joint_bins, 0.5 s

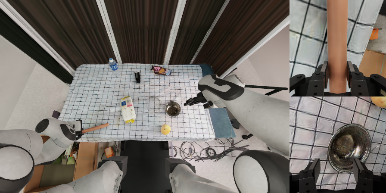R joints -6 7 -9 -134 31 126 85, 466 -300 144, -7 42 -90, -22 88 43, 47. L joints 25 5 17 -163 -10 168 79, 254 499 40, 1 -1 -100, -95 -31 0, 25. Camera 192 0 874, 41 3 -91, 4 -100 -2

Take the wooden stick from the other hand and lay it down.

127 134 130 127 133 134 122 140 129 127 127 128 130 128 126 0
